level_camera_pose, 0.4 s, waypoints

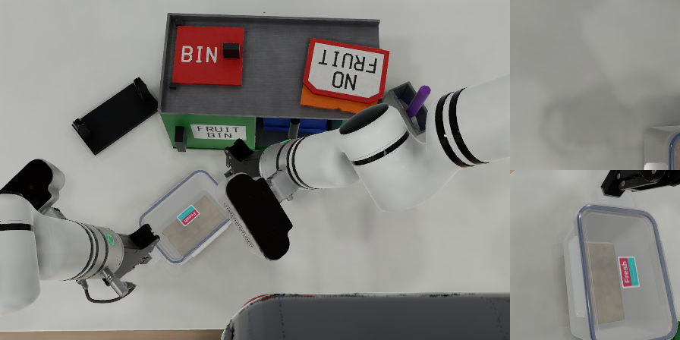R -31 718 238, -45 87 23, -52 -46 72, 0. L -151 720 121, 15 98 14, 73 -21 66, 0. Camera 791, 0 95 32, 100 0 0
R492679309455587523448454572000 L462680280515598514573479566000

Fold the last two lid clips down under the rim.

R490682307455587522447455572000 L465682282516598514573479566000
